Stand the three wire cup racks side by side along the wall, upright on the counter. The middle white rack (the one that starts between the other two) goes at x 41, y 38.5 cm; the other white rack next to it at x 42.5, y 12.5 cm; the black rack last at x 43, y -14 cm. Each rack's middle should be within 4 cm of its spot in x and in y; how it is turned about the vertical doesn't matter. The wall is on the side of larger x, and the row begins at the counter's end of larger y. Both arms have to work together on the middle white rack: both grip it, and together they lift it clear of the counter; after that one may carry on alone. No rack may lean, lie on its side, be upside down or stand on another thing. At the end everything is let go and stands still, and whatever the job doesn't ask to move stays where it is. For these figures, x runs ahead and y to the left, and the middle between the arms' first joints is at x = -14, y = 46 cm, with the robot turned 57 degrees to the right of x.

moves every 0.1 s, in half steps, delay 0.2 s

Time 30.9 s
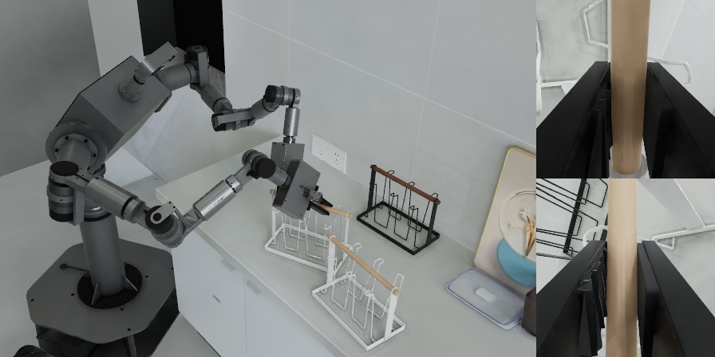C534 R542765592568570522462559429014e441735530 L510766605489588453459453422013e480739685

R500472500 L502470499
R500472500 L502470499
R500478500 L500478500
R501478502 L499478498e514484510
R501474502 L499474498e515478512
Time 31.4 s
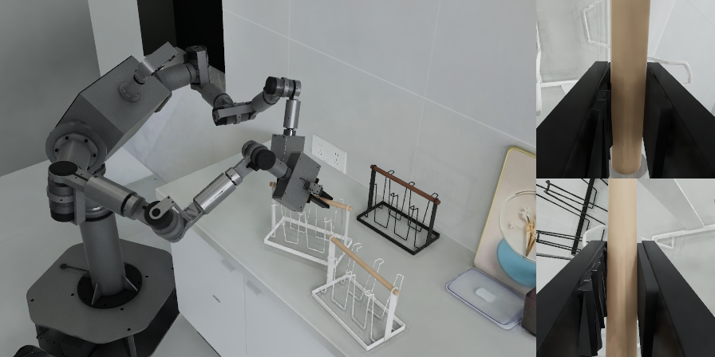C534 R542757592568570522462559429014e442731531 L510759605489588453458453422013e482733685

R500472500 L503470503
R500472500 L500470500
R501472502 L502470499
R501478502 L502478499
R500490500 L500490500
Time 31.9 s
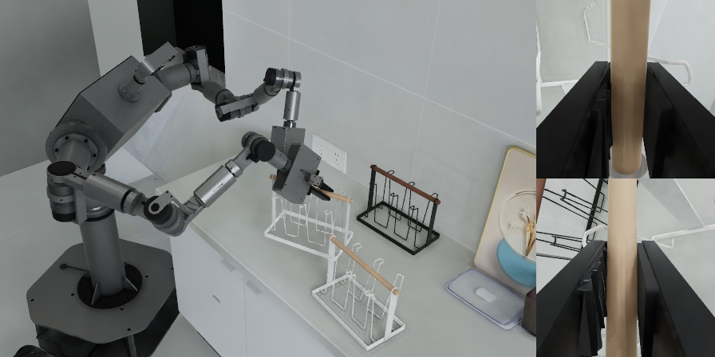C534 R542750592568570521462559429014e443728532 L510752605489588453458453422013e483728686

hold
hold
hold
R500500500500500500524
R500500500500500500524
R500500500500500500505
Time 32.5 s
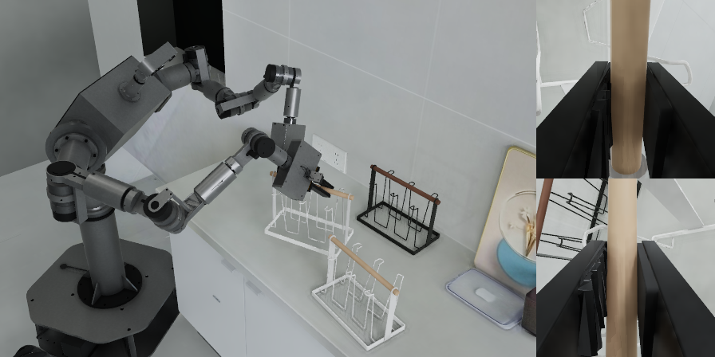C534 R542749592568570522462559429032e443727533 L510751605489588453457453423013e483726686

hold
hold
hold
R493492498
R483484495
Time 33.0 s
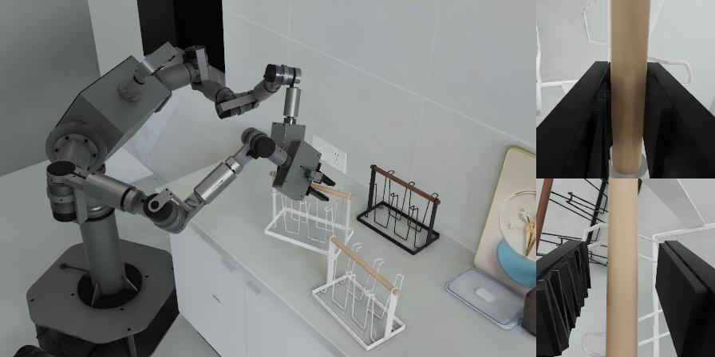C534 R542749592568570522462559429038e443727532 L510751605489588453458453423013e483726686

R481480494
R483480493
R483480493
R481480494
R481480494
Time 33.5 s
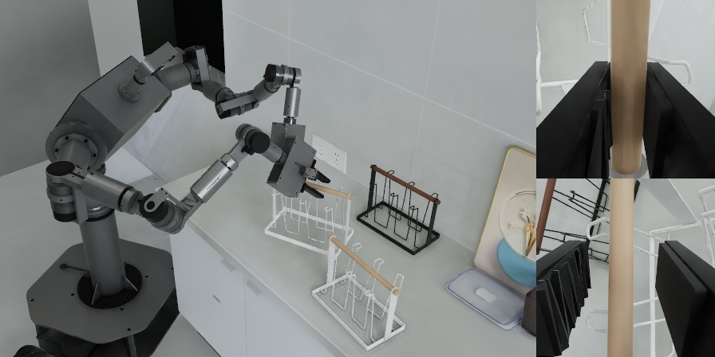C534 R537745591568570522462559429038e441725530 L510751605489588453458453423013e483726686

R483480493
R490486495
R497496499
hold
hold
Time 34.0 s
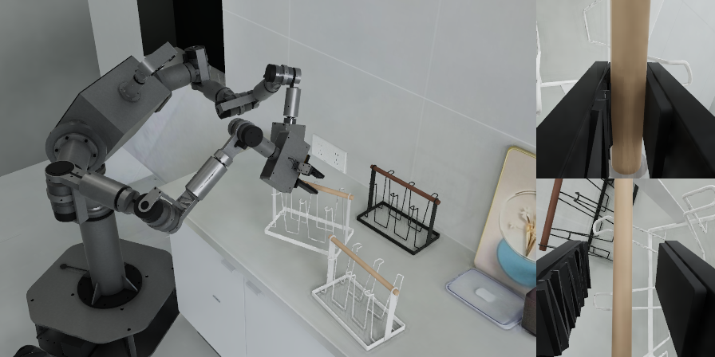C534 R534741590568570522462559429038e440725527 L510751605489588453458453423013e483726686

hold
R501502497506498500500e497510491
R505500485519492495500e483538464
R510490458533486486500e462564435
R511474424537488478500e443572418
R508458399530496472500e435562419
R503454401521502471500e438542435
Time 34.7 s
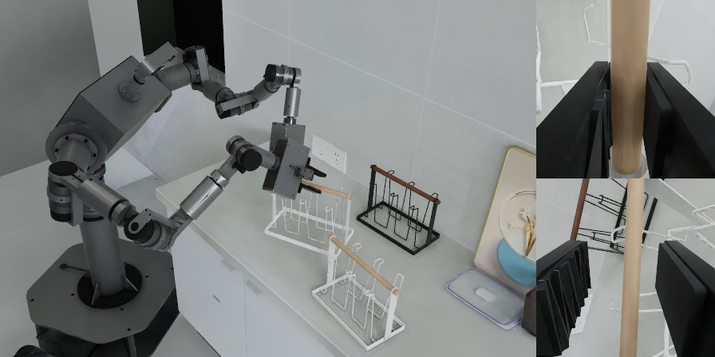C534 R536736582572555542476577441038e434732518 L510751605489588453458453423013e483726686

R497470433510502481500e457522458
R498492471e484506485
R500500494
hold
hold
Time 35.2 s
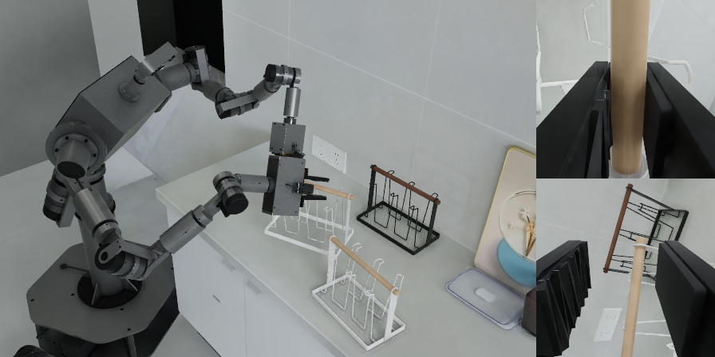C534 R536729568580539546488586450038e424741506 L510751605489588453458453423013e483726686

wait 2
R505510490505502502500e497508499
R517538460517504507500e490530497
R531574421527506511500e481552494
R537600383534514513500e471562491
R531604361536520511500e464562489
R517594369526520508500e465552491
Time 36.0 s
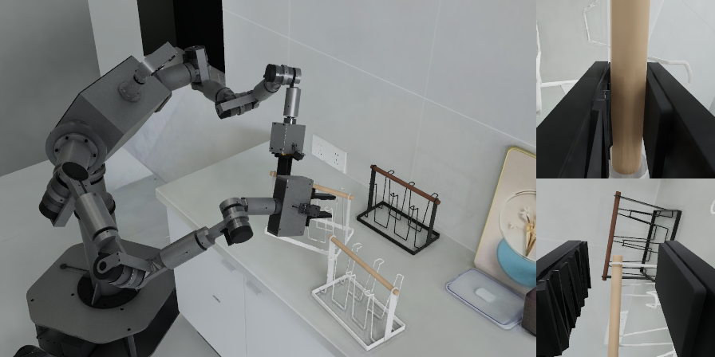C534 R542741552580534549480593468038e420749505 L510751605489588453458453423013e483726686

R506562411515514505500e476532494
R501528468505506502500e490512497
R501506496
hold
hold
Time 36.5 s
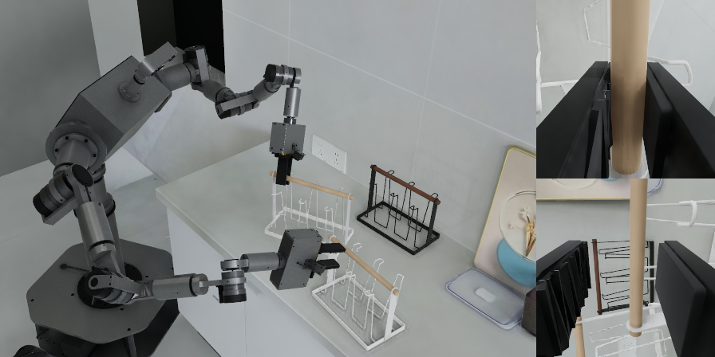C534 R544754533584531545474595483038e415757504 L510751605489588453458453423013e483726686

hold
L503500503501496497490e497506499
L511498513503486497490e497512497
L521494529505474496490e494520496
L528490543507462495490e491524493
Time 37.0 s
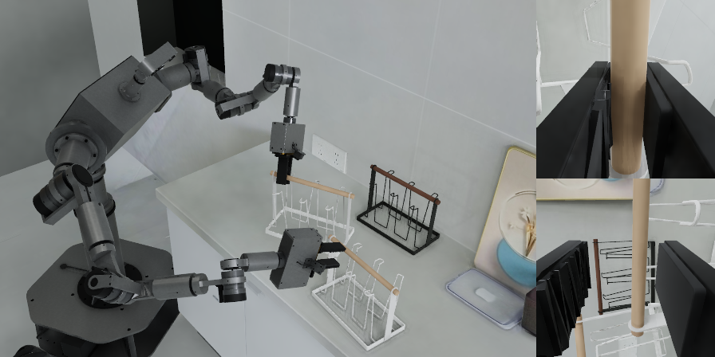C534 R544754533584531545474595483038e415757504 L511750606492588453462454420013e483728686

L530488553507452495490e489528493
L531486563503444497490e487532494
L528484571500440500490e485536493
L521486575497438503490e485534493
L514490574492440503490e485534495
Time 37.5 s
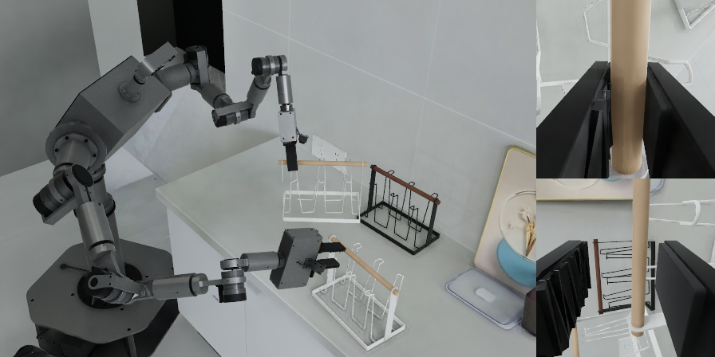C534 R544754533584531545474595483038e415757504 L519746623516590460504459409013e480735684

L507496566491448505490e486530497
L502500552494462506490e490522497
L500500530497478503490e496512499
L499500509498492501490e498506501
hold
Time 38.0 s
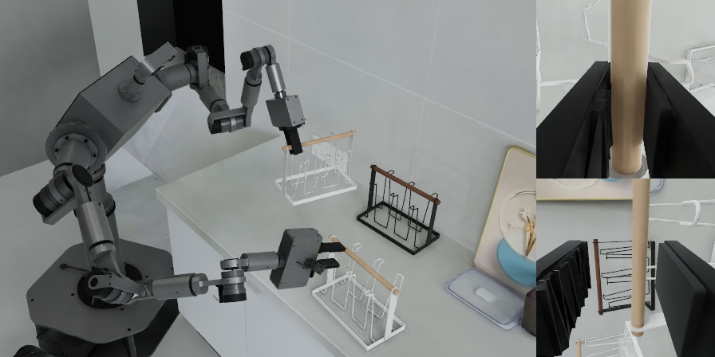C534 R544754533584531545474595483038e415757504 L521745639528589465543456421013e477742683

hold
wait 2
L503502503500496500490e500502500
L514506514501484502490e500502500
L526512531502468506490e500504500
L533518545501454508490e500504500
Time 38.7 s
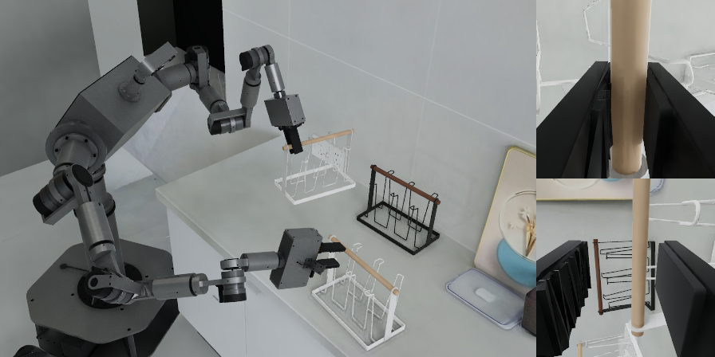C534 R544754533584531545474595483038e415757504 L523746640530589467548455425013e477742683

L535520557501442508490e500506500
L537522567503434508490e500506500
L536524576503428508490e498506501
L530524585502424506490e498508501
L520522586505424502490e498508501
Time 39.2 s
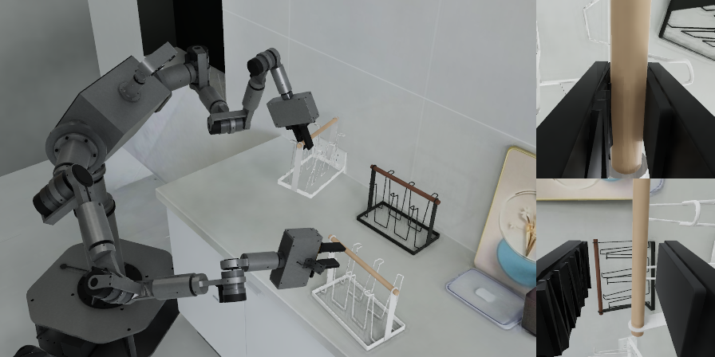C534 R544754533584531545474595483038e415757504 L532751657537592488585461465013e477744683

L513518584506426500490e498506501
L506514583506428498490e498506501
L499510575505434496490e498506501
L495506563505444496490e500506500
L493504551507454495490e500504500
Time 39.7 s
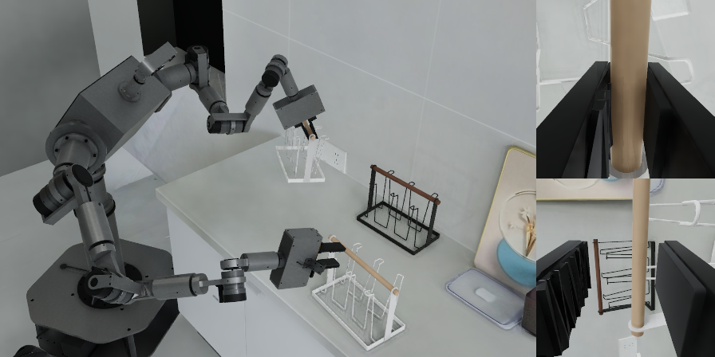C534 R544754533584531545474595483038e415757504 L536755680536591519587460528013e476746683

L495502538504466494490e498504501
L497502520503482497490e498504501
L498502507502494499490e500500500
hold
hold
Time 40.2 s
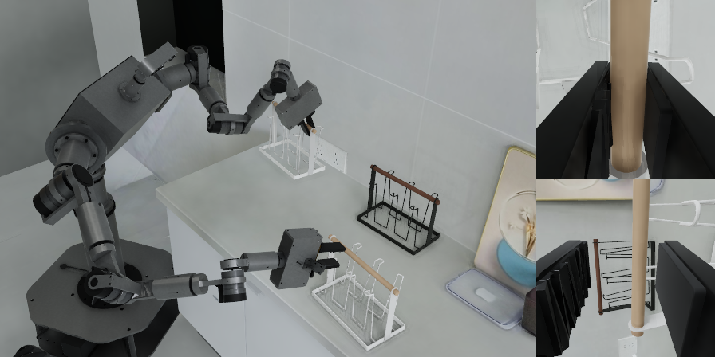C534 R544754533584531545474595483038e415757504 L534756689532589532575456549013e476747683

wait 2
L501498515500498500490e503504501
L497498552504492499490e507516508
L490502591507486495490e509530514
L481508607508482497490e511536517
L474510594504482501490e510530516
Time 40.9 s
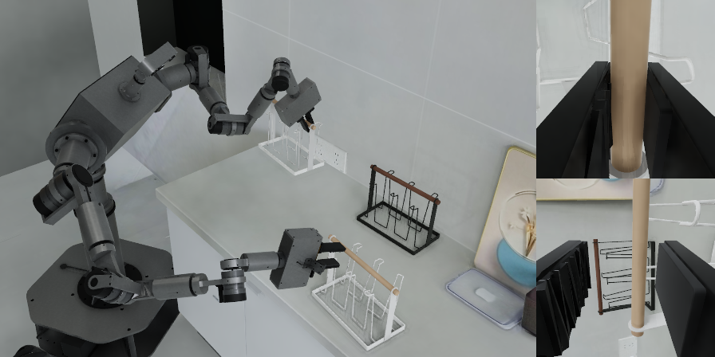C534 R544754533584531545474595483038e415757504 L533755700532588536572453551013e477749684

L479508561503488501490e506518511
L492504524e502508506
L499500504
hold
hold
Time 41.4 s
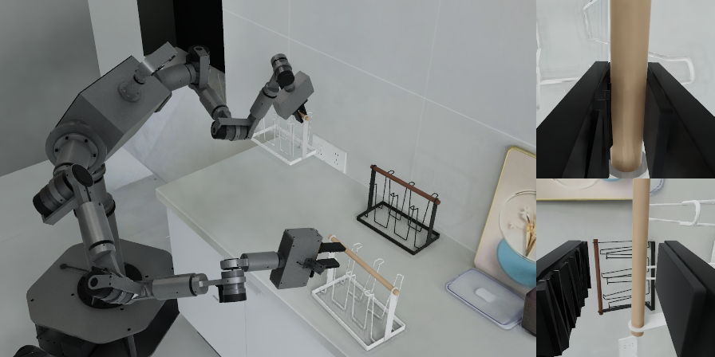C534 R544754533584531545474595483038e415757504 L529757714527587541568452556013e478755687

hold
L500512500
L500524500
L500530500
L500528500
L500522500e506526517
L500518500e511524519
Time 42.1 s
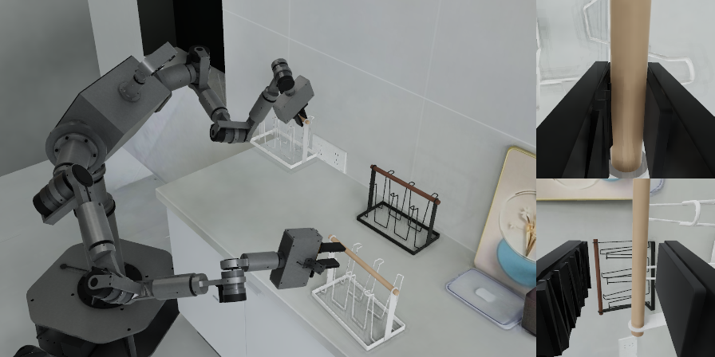C534 R544754533584531545474595483038e415757504 L529762714527587541567452557013e477758688

L501516504
L500510500499502498525
L500502500500502500525
L500500500500500500507
hold
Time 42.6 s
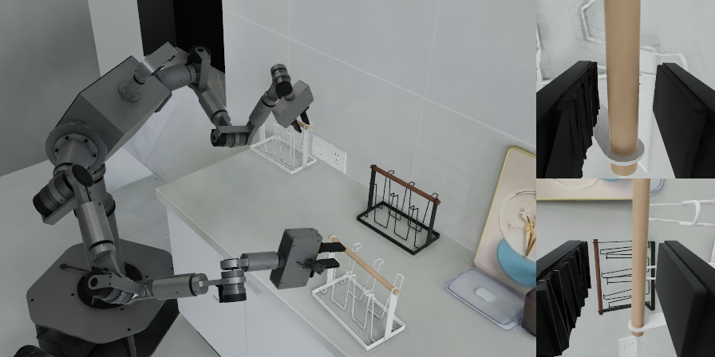C534 R544754533584531545474595483038e415757504 L529765714528587541568452556038e477762690

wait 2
L496490495
L492480490
L492476488
Re501502502 L495486493e506490498
L498486494e509490501
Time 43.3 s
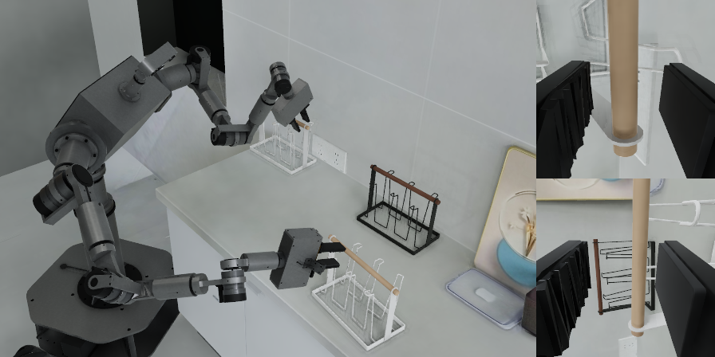C534 R544754533584531545474595483038e415757504 L528762713529587541567452556038e478760689

Re500500500 L499488496e498490494
L495484493
Re500500500 L495490493e495490491
L497486492
Re500500500 L496490495e495490493
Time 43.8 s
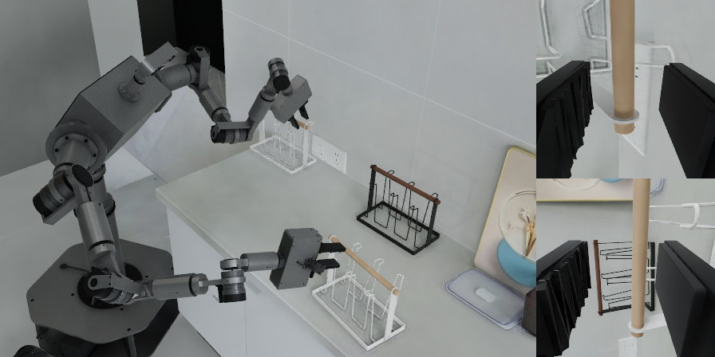C534 R544754532584531545474595482038e415757504 L527758711529587541567452556038e478756688

L496486495
L492480490
Re500500500 L497486492e497488492
L499494496
hold
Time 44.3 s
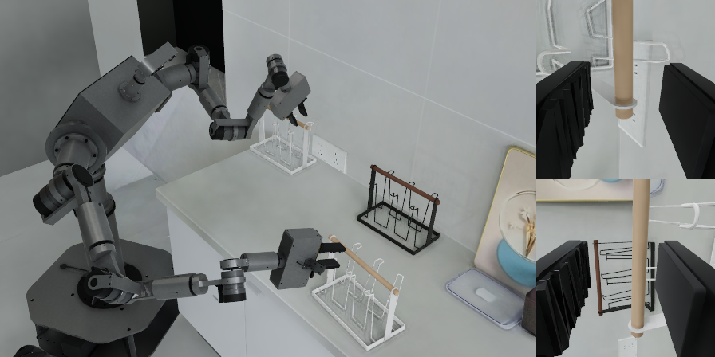C534 R544754532584531545474595482038e415757504 L526755709528587541567452556038e477753686

hold
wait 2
L496490512497500497500e497496497
L486476537491502493500e492486490
L481478541489502493500e492484490
L489492517493500498500e496492495
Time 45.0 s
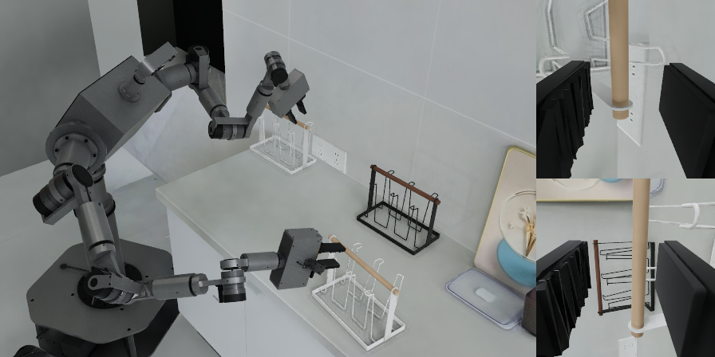C534 R544754532584531545474595482038e415757504 L524752713531587538567452556038e477752685

hold
hold
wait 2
R508506506
R515514512
R516516515
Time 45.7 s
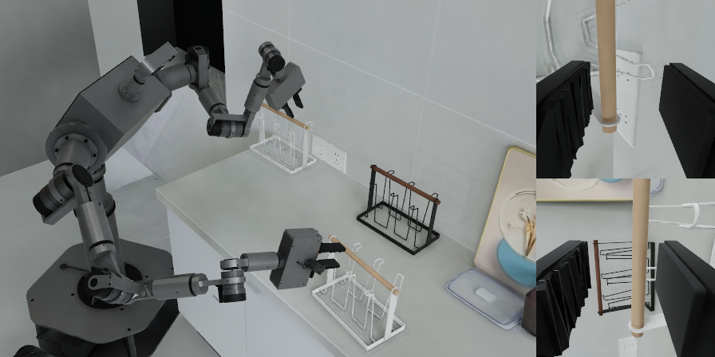C534 R545755533584531545474595483038e416758505 L523751715532588535566453558038e476750684

R516516515
R516516515
R516516515
R516514515502498499500
R517514517
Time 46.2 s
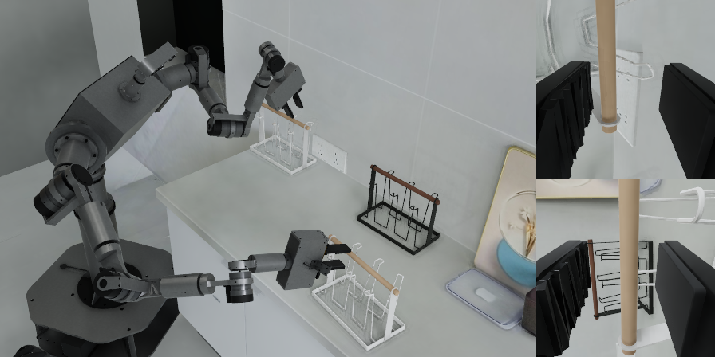C534 R549760537584531545474595483038e419760509 L523751715532588535566453558038e476750684

R510510511
R512506509499500498493
R521506512499500498493
R524508513
R522506513
